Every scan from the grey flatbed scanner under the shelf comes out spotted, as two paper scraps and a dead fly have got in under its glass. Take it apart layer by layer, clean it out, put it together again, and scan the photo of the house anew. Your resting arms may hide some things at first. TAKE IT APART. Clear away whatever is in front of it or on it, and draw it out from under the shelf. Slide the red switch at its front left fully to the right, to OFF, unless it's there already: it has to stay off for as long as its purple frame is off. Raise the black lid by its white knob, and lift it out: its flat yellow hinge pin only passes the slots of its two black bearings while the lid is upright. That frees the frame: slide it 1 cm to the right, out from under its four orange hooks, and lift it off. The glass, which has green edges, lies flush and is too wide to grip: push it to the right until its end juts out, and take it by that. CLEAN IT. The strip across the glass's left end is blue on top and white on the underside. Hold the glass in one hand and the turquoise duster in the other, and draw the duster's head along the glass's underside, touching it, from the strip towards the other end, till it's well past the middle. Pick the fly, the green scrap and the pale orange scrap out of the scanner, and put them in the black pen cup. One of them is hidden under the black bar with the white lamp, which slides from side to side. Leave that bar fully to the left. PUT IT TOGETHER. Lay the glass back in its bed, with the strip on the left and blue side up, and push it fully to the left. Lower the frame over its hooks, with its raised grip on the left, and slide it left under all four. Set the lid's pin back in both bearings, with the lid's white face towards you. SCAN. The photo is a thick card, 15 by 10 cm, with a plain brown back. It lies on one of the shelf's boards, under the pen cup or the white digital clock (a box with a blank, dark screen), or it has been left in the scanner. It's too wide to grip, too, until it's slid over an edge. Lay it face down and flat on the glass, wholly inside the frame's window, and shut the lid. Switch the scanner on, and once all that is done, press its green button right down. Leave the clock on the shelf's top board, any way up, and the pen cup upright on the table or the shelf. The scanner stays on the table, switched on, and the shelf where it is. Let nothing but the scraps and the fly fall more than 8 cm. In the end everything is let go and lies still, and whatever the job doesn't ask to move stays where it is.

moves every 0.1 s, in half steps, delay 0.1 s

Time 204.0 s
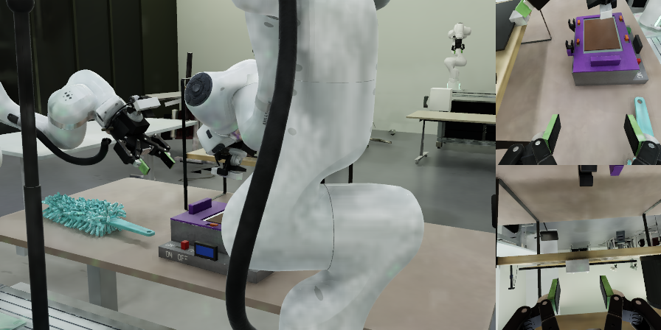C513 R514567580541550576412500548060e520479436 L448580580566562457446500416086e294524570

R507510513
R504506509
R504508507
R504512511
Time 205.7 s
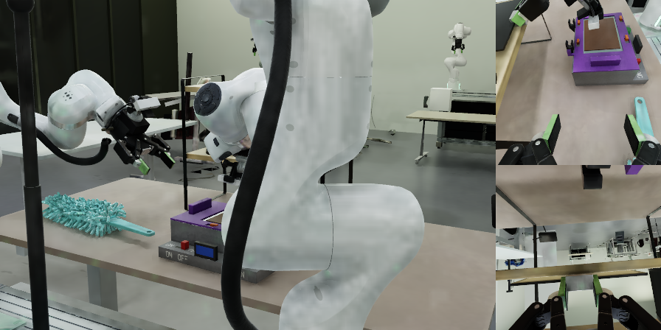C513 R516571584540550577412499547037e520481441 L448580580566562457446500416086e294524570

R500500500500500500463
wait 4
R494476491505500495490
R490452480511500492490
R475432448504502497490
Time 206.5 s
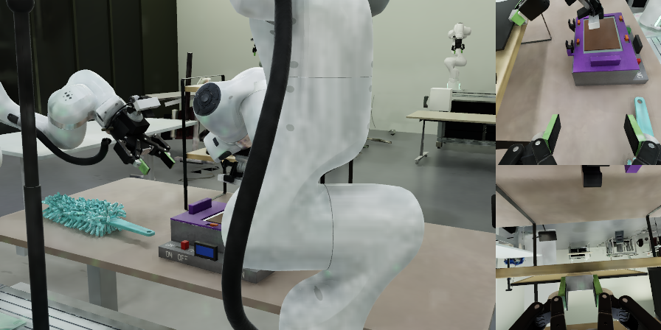C513 R515567583541546578411500547037e520480437 L448580580566562457446500416086e294524570

R464434422493502504490
R464448422485502507490
R470460433485502507490
R476472442485504507490
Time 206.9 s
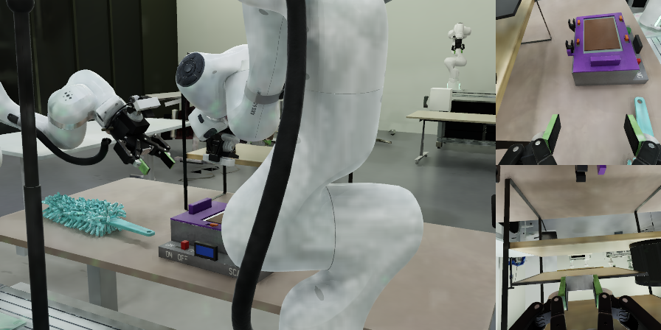C513 R508557569539554575412499547037e521477422 L448580580566562457446500416086e294524570

R483476458489504504490
R479464445481502508490
R472456430472502514490
R470442424465502519490
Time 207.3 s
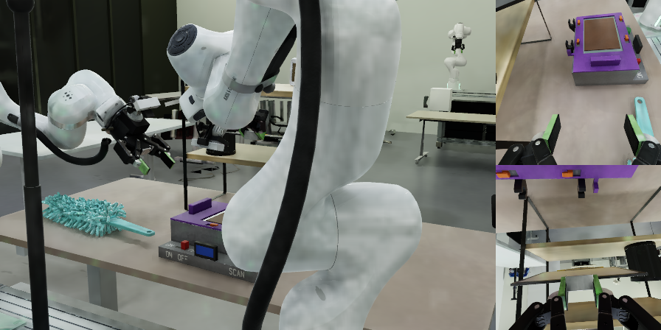C513 R502550558536566566413499549037e523478413 L448580580566562457446500416086e294524570

R481448437463504520490
R492460463463502520490
R494460471463502520490
R492464471463502520490
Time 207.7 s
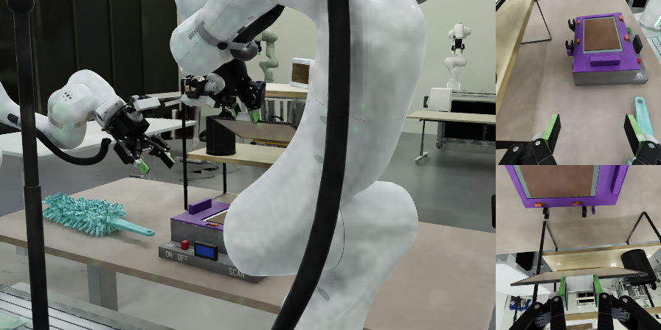C513 R500540548526585546414499551037e527478408 L448580580566562457446500416086e294524570

R495464475464502522490
R499470484464500522490
R502474487464500522490
R505480497466500521490
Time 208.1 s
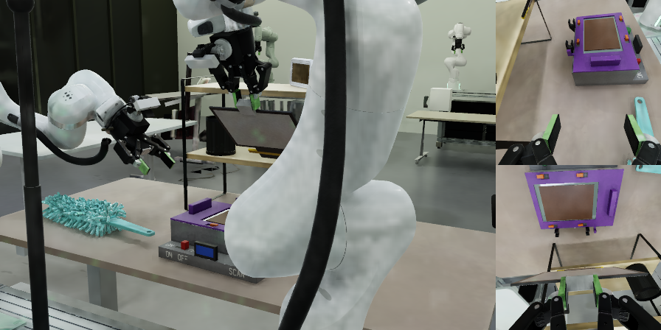C513 R501534544513597522415499553037e527478416 L448580580566562457446500416086e294524570

R506484501466500521490
R512490508464500522490
R515494513464500522490
R518498521466500521490
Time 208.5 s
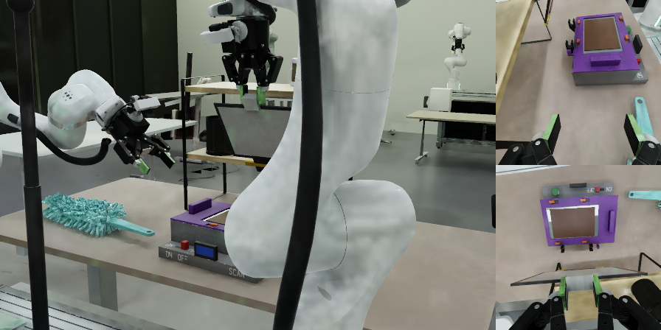C513 R504533546498600497416500554037e524479431 L448580580566562457446500416086e294524570

R519500523466500523490
R519500523466500523490
R517502523467500521490
R509498514478500515490
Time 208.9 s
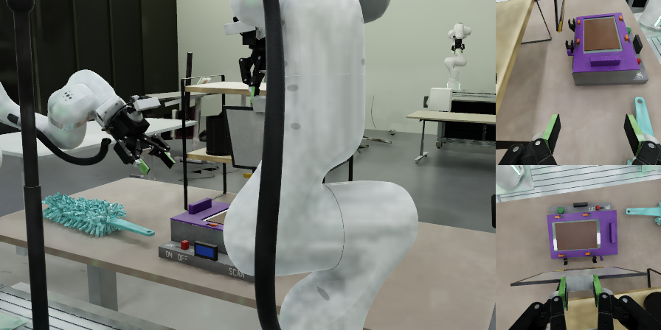C513 R509535551483595473417501555037e521484450 L448580580566562457446500416086e294524570

R504498509489500508490
R501502504495500507490
R503508504493498507490
R504510507493498506490
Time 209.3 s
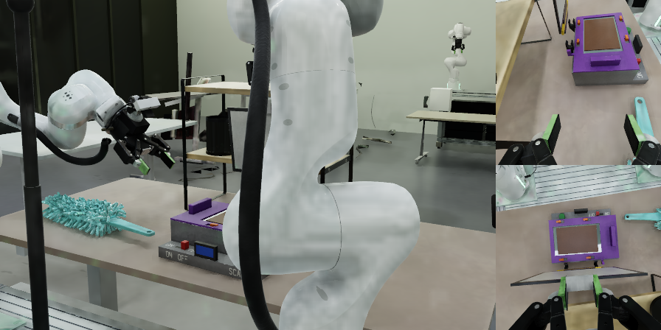C513 R511537553479592468417500556037e520488459 L448580580566562457446500416086e294524570

R501504506495498505490
R498502502495500505490
R502504502495500505490
R501504504495500505490
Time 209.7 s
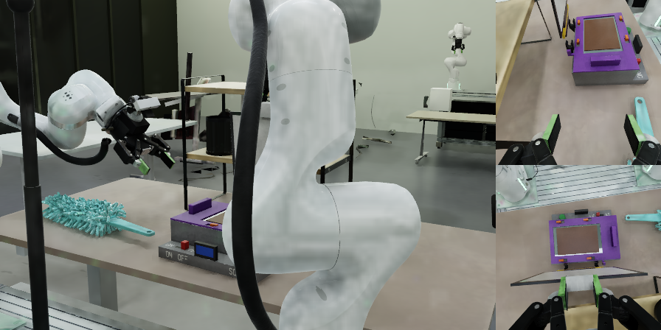C513 R512539555477591464417501556037e521491463 L448580580566562457446500416086e294524570

hold
R495494497
R495494495
R495494495
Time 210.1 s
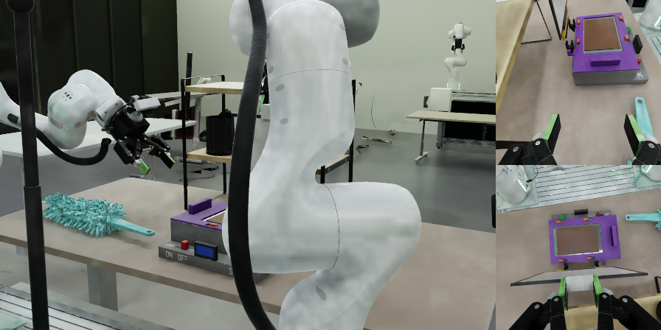C513 R513540555476590464417501556037e521492465 L448580580566562457446500416086e294524570

R495494495
R495494495
R497496496
hold
hold
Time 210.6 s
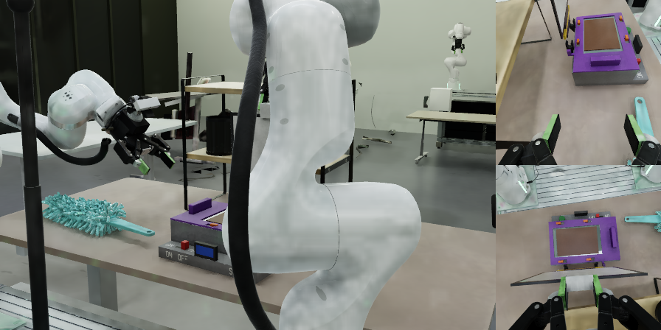C513 R512539555476590463417500556037e521492465 L448580580566562457446500416086e294524570

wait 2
R495500497
R491500496
R493500497
hold
R500508502
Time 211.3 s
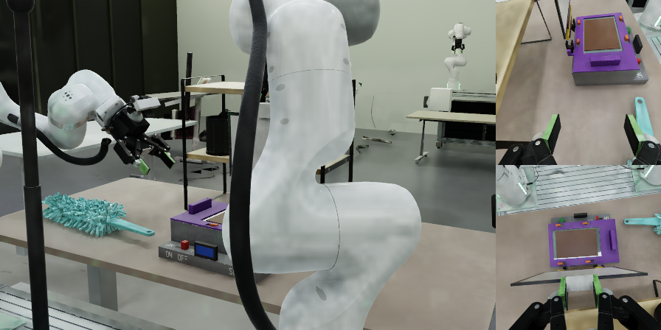C513 R511539554475590463417500555037e521491464 L448580580566562457446500416086e294524570

R500514502
R500512500
R500510500
R500512500
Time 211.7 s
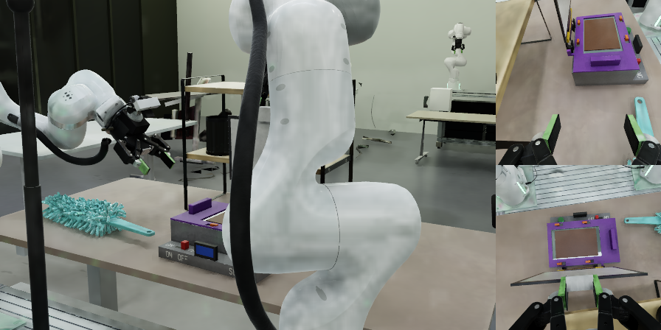C513 R511541554475590463417500556037e521491464 L448580580566562457446500416086e294524570

R502512502
R502514502
R502512500
R500512500
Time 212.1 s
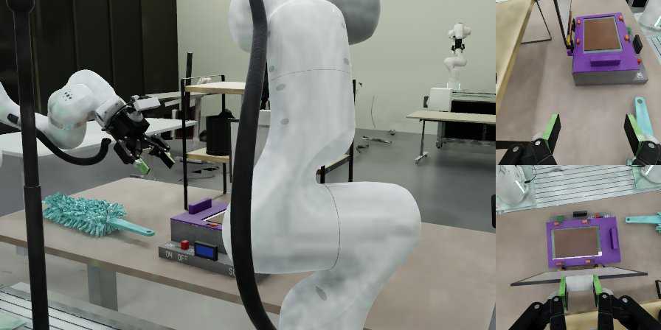C513 R511544554475590463417500556037e520491463 L448580580566562457446500416086e294524570

R500512500
R500512500
R502512500
R500512500
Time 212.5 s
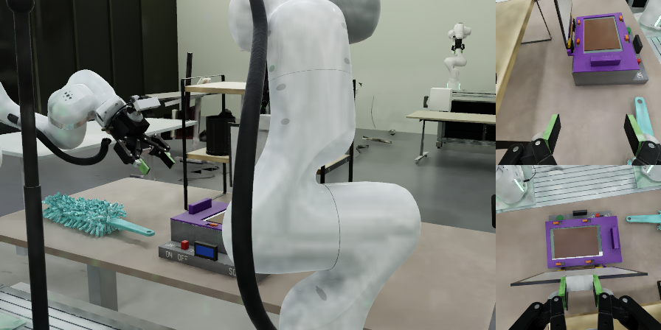C513 R511546554475590463417500556037e520490463 L448580580566562457446500416086e294524570

R500512500
R500510500
R502512500
R502512500
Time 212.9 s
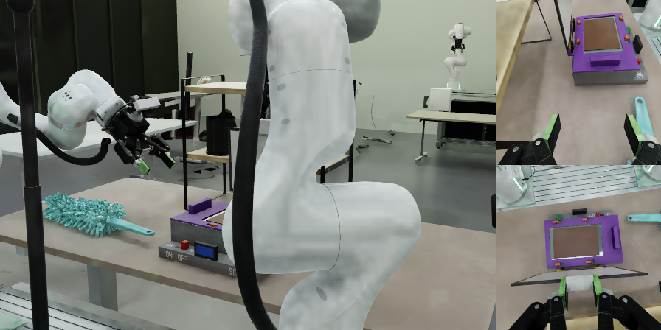C513 R511548554475590463417500556037e520490462 L448580580566562457446500416086e294524570

R502512500
R500500500
hold
hold
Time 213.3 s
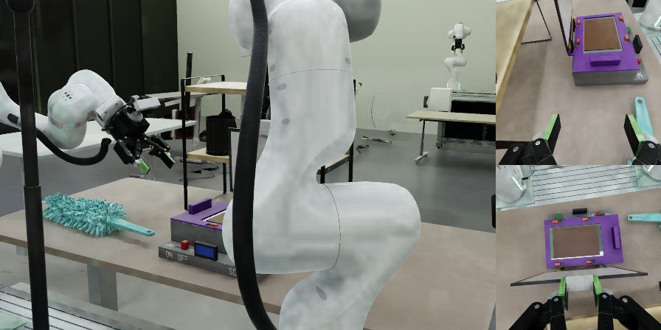C513 R511548554475590463417500556037e520490462 L448580580566562457446500416086e294524570

hold
hold
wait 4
R496504491505500497490
R490508482511500494490
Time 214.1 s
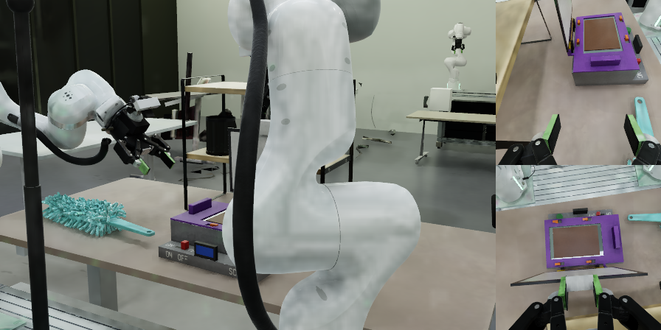C513 R511548554476590464417500555037e520488458 L448580580566562457446500416086e294524570

R476512462525500485490
R468516451533502481490
R464522444536500478490
R469526447534500479490
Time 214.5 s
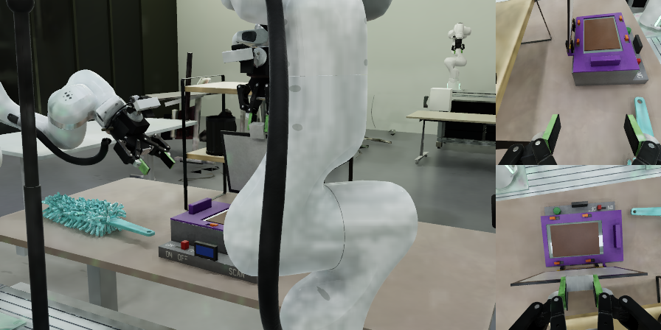C513 R505550545488598483417499555037e523480439 L448580580566562457446500416086e294524570

R470530451534500479490
R470534451534502479490
R472538455534502479490
R473542457534500479490
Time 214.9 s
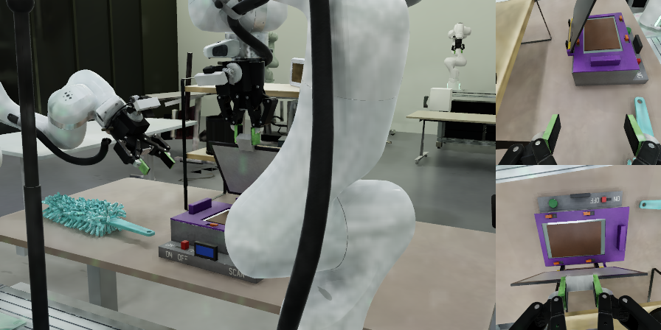C513 R498555535504600508417499555037e528478416 L448580580566562457446500416086e294524570

R476546460534500479490
R476548462534502479490
R479550466534502479490
R479552467534502479490
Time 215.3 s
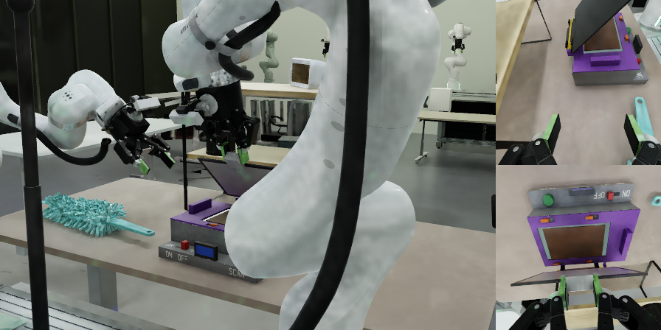C513 R493563527520593531416500555037e530480401 L448580580566562457446500416086e294524570

R482556471534500479490
R485556475534500479490
R487560478537500480490
R488560482534500479490
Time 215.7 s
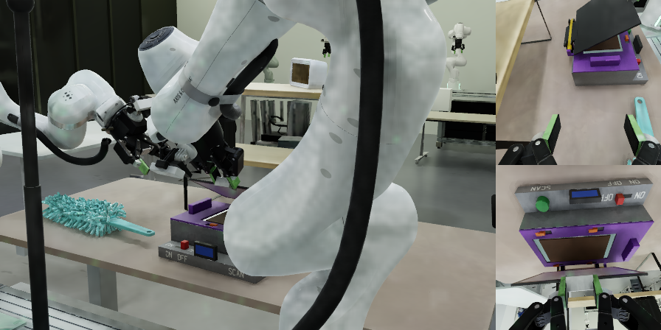C513 R489575521534578552417499555037e526481394 L448580580566562457446500416086e294524570

R494536491520500488490
R497530496516500491490
R497532496520500488490
R496544493523500485490
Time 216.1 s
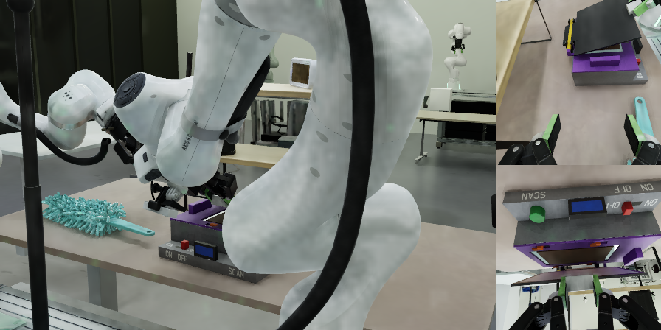C513 R488582519541565564416499555037e519482393 L448580580566562457446500416086e294524570

R498524498513500493490
R500516502507500494490
R502518502509500494490
R500522500511500492490
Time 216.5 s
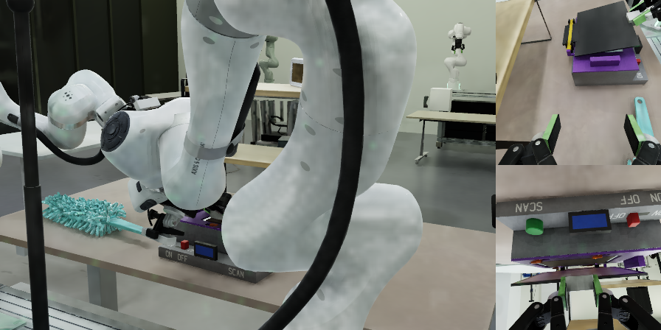C513 R487587518545557569416499555037e514481396 L448580580566562457446500416086e294524570

R502518502509500494490
R502516502507500494490
R502516502507500494490
R502516502507500494490
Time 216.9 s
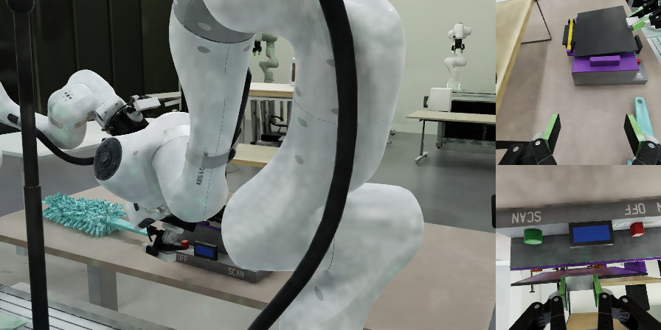C513 R487590518547550573416499555037e511481400 L448580580566562457446500416086e294524570

R502514502507500496490
R502508502
hold
hold
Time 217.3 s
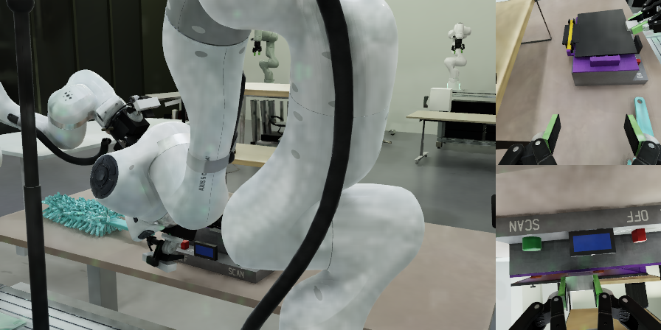C513 R487592518547547574416498555037e510480402 L448580580566562457446500416086e294524570

hold
R502500502498500498514
R502500502498500498514
R502500502500500500514
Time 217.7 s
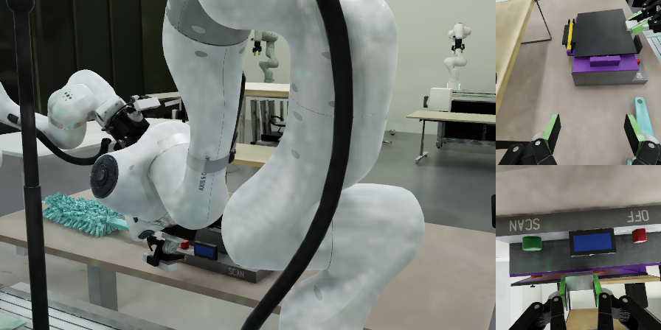C513 R487592519548547574416499555043e510480402 L448580580566562457446500416086e294524570

R502502498500500500509
R494482489487500509500
R489456486475500517500
R477446488469500520500
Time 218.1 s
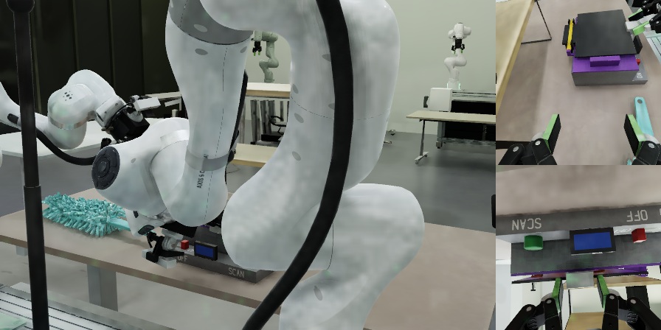C513 R486587518545556570416498555052e513480400 L448580580566562457446500416086e294524570

R475470487469500519500
R465500497469500519500
R458498506469500519500
R456506503471500516500
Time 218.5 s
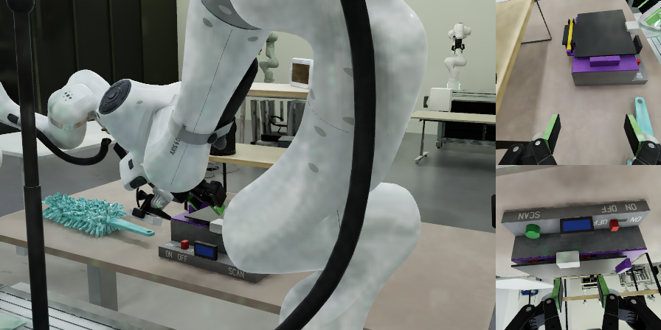C513 R479584517535575556416498555052e519481397 L448580580566562457446500416086e294524570

R462504502474500513500
R470502502480500510500
R478506500485500507500
R482510500489500506500
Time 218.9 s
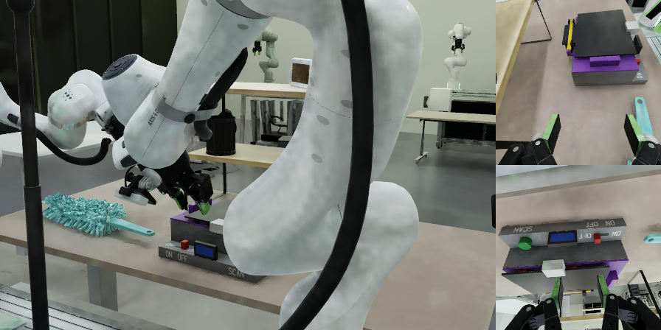C513 R473584519528585544416499555052e520479404 L448580580566562457446500416086e294524570

R485512497491500504500
R487510498491500506500
R486508501491500506500
R486508501491500504500
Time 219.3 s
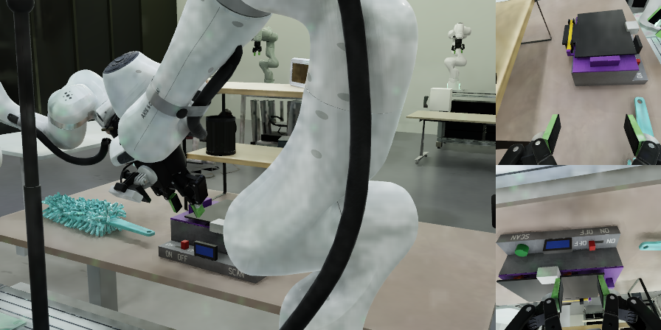C513 R470586519525588540417499555052e520478408 L448580580566562457446500416086e294524570

R487508498493500504500
R493506497
hold
hold
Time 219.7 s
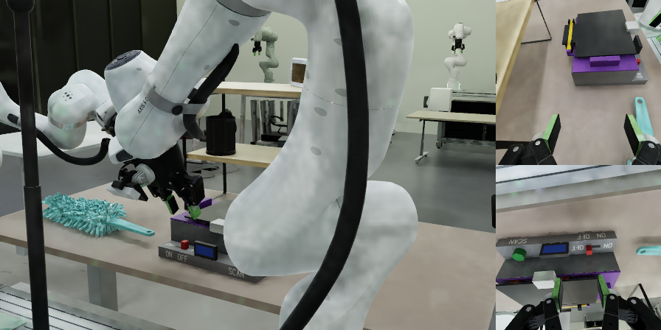C513 R469587519524590537417500555052e519478410 L448580580566562457446500416086e294524570

hold
hold
hold
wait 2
R500508500500500500460
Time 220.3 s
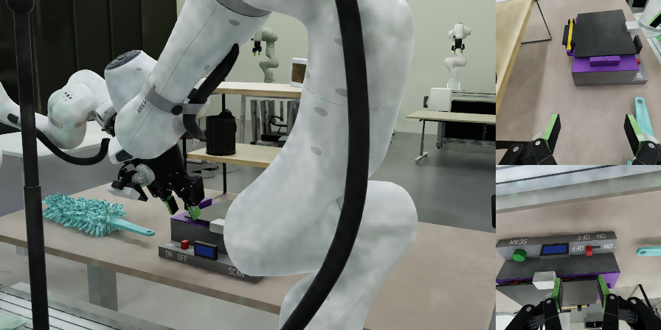C513 R469587519524590537417500555052e519478411 L448580580566562457446500416086e294524570

R503518504500500500460
R501524506500500500460
R502524510500500500461
R502522510500500500471
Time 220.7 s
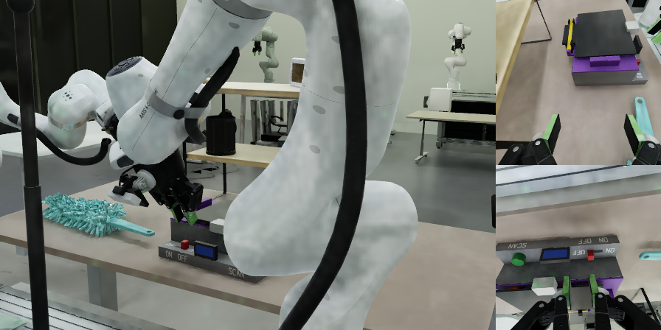C513 R469591519524590536417500555019e518478413 L448580580566562457446500416086e294524570

R502522508502500500481
R502524508502500500490
R502524508
R505532513
